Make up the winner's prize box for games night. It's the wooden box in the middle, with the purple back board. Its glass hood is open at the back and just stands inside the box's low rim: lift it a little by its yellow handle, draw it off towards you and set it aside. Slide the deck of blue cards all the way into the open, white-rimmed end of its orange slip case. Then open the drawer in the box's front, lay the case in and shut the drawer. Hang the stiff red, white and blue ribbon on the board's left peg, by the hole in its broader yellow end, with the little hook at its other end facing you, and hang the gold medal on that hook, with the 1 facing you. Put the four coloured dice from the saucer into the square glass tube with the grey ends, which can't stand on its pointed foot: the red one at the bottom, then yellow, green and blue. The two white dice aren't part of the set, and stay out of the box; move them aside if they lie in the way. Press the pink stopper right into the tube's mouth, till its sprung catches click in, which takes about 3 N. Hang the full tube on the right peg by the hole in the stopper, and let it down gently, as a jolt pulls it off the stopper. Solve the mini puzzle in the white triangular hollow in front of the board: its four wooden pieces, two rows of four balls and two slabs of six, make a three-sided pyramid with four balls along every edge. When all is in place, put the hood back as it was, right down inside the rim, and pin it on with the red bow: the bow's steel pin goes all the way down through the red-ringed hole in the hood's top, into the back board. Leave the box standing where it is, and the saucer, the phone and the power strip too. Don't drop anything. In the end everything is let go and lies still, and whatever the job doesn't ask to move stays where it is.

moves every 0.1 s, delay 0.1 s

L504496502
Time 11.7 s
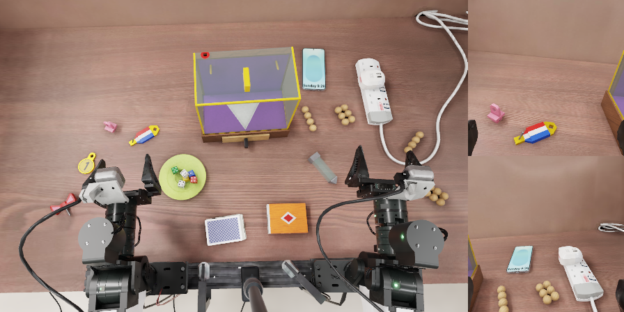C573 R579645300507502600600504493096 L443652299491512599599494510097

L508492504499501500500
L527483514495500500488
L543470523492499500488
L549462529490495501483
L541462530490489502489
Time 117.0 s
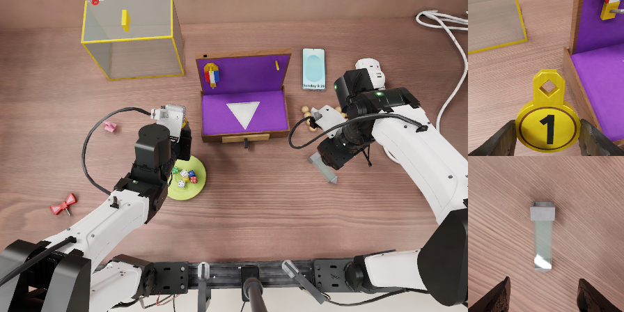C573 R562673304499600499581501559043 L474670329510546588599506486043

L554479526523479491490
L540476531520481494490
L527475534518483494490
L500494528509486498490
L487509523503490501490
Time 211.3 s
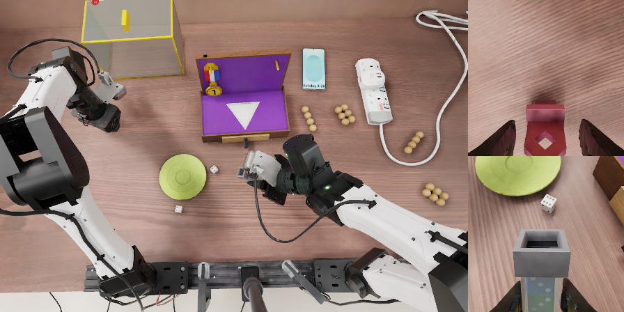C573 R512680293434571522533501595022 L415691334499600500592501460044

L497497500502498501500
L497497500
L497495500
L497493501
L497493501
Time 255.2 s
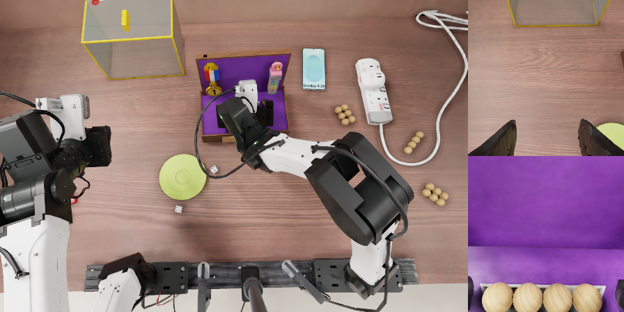C573 R508684348496557582600498507096 L432641311497571570600500504043

R502501499
R501501499
R500495490
R499489481500498499500
R499483479
R499477477501499501500
R499478483502501502500
R503483488502503502500
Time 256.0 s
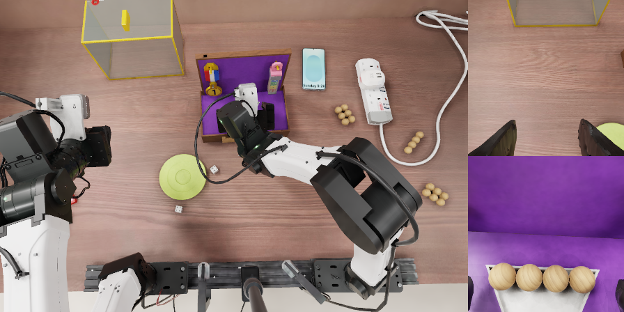C573 R508681344495558581600496509096 L432641311497571570600500504043

R504489491501503501500
R503492492
R501491493
R501490493
R500490493
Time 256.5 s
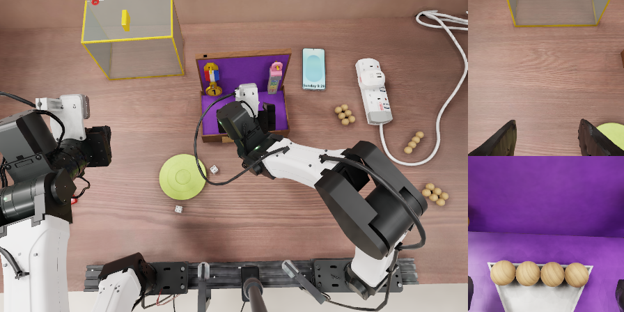C573 R509681343497558581600495507096 L432641311497571570600500504043

R500490493
R500491495
R500494497
R501498498
hold
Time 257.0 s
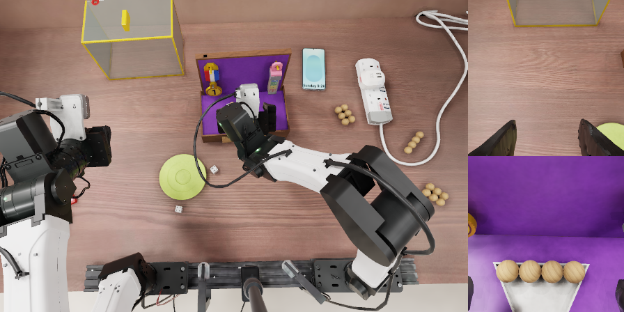C573 R509678342497557582600497506096 L432641311497571570600500504043

hold
hold
hold
R500499496
R500499493
R501497474
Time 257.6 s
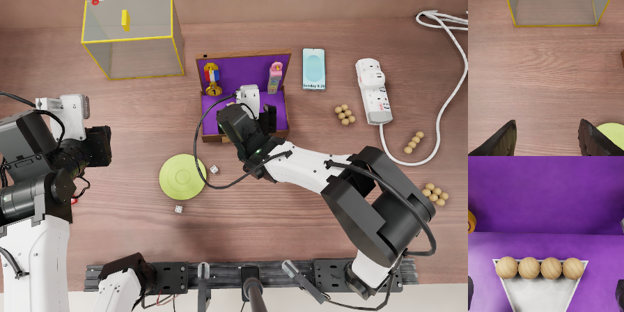C573 R509678341497557582600497506096 L432641311497571570600500504043

R503495457
R513493457497505503500
R524491468494511506500
R548486500488524514496
R565482524483534521500
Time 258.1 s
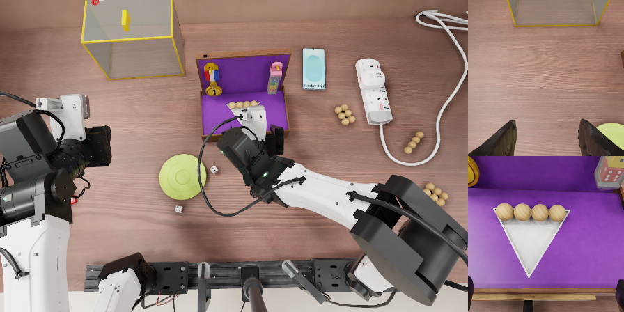C573 R517677324503566575600496500095 L432641311497571570600500504043

R572492536479540525494
R567502536478540526500
R563509529476538527494
R563512528474537527495
R562513527475536527494
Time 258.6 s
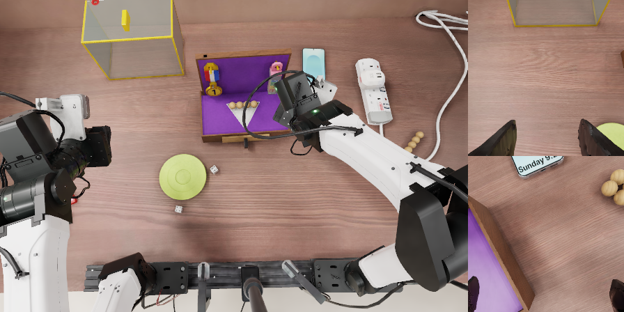C573 R551675333521587544585506448086 L432641311497571570600500504043

R560512529477536527500
R558521525477535525500
R557531522477534524500
R534535517486523518500
R512533514495513513500
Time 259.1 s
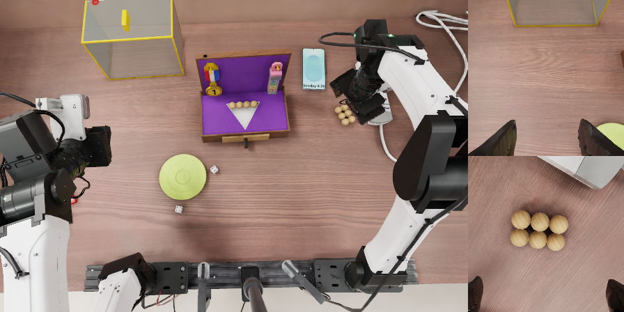C573 R583681340506600500543497410082 L432641311497571570600500504043

R496521509499505508500
R493513509500502506500
R496511508500501504500
R497511508500501504500
R497512508500500503500
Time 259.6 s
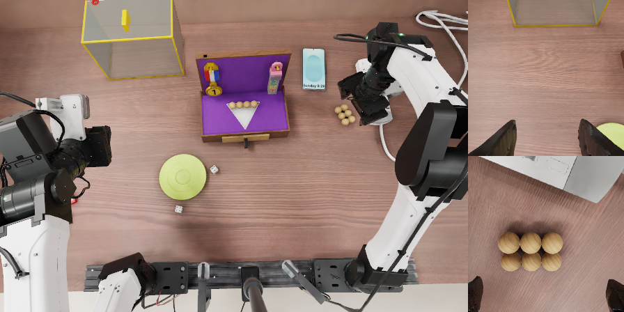C573 R582684340502600499540498408082 L432641311497571570600500504043

R498511508500500503500
R499509505
R499505504
R500501503
R501500502
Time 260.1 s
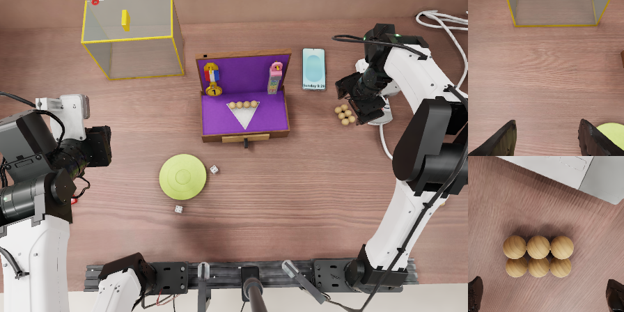C573 R581686342499600498540499408082 L432641311497571570600500504043

hold
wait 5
R500504500500499499500
R500507501500499498500
R501512500500499498500
R502515497
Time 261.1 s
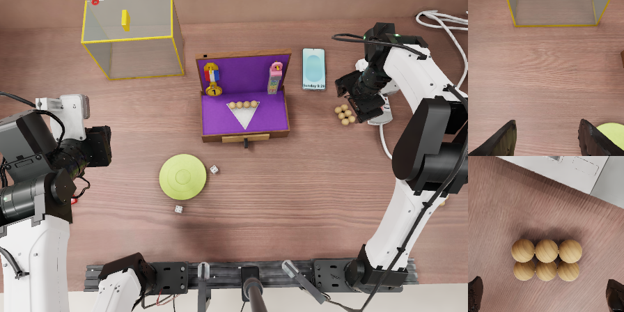C573 R581687344499600501540502408082 L432641311497571570600500504043

R502516494498499498500
R502516490496498498500
R502516489496498498500
R501516490496498498500
R502516490496499498500
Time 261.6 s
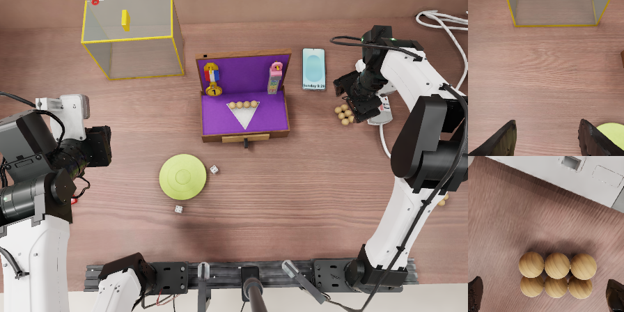C573 R582691346499600503540503408082 L432641311497571570600500504043

R502515489496499498500
R502512488496499498500
R501509489496499498500
R502507490497499498500
R502507490497499498500
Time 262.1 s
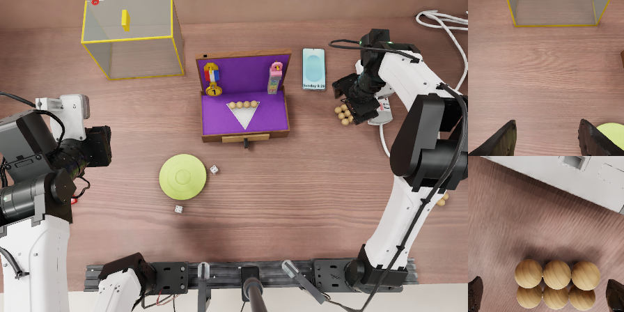C573 R582693345499600503540503408082 L432641311497571570600500504043

R501507490496499498500
R501506489496499498500
R501505492497499498500
R500503494
R500501497
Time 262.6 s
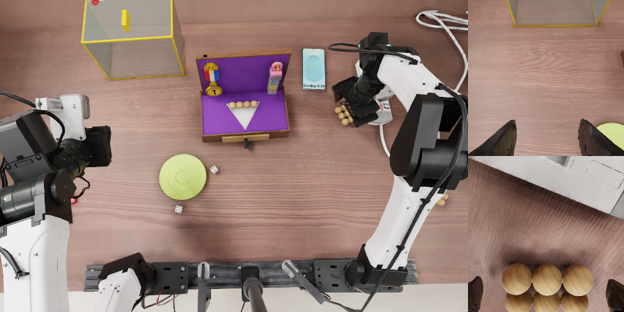C573 R582695343501600501540500408082 L432641311497571570600500504043

hold
hold
hold
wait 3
R500500500500500500469
R500500500500500500469
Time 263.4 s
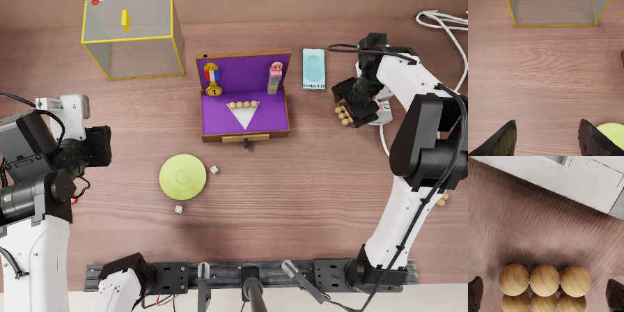C573 R582695343501600500541500409066 L432641311497571570600500504043

R499500500500500500486
R499500500500500500493
R500500500500500500493
R500500500500500500493
R499482506504500501490
R498464512508500501490
R497450512509498500490
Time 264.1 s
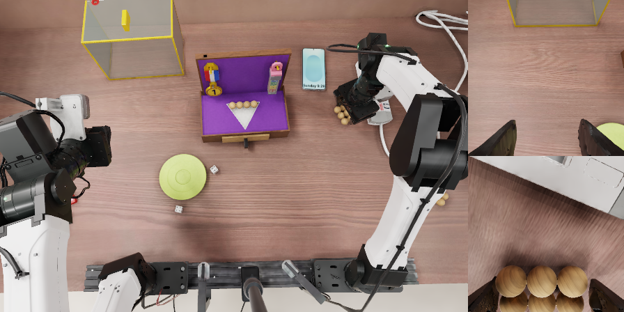C573 R582695342501600499541498409059 L432641311497571570600500504043

R495435513512497498490
R482424510518490495490
R470422503521483492490
R460428496523477489490
R457436495523475487490
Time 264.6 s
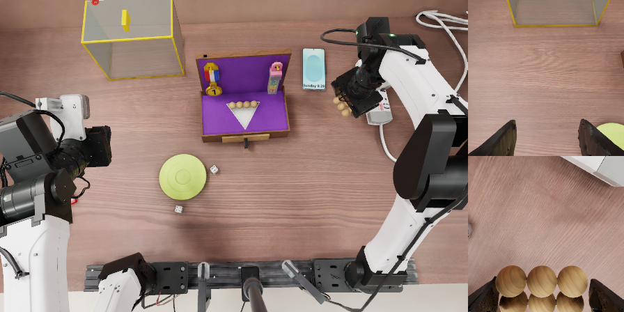C573 R572673342506599516555510417059 L432641311497571570600500504043

R451454492525473485490
R445467491527471483490
R442478488527470482490
R443483488527470481490
R447484488526472481490
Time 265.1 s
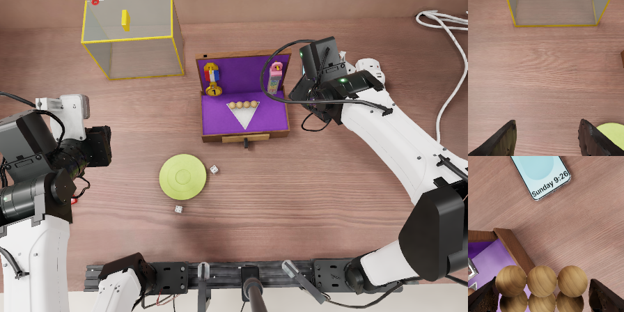C573 R544664339507584554587521456059 L432641311497571570600500504043

R448484488526473480490
R447498489524474480490
R445513489521475479490
R453523492515481481490
R460531496511486482490
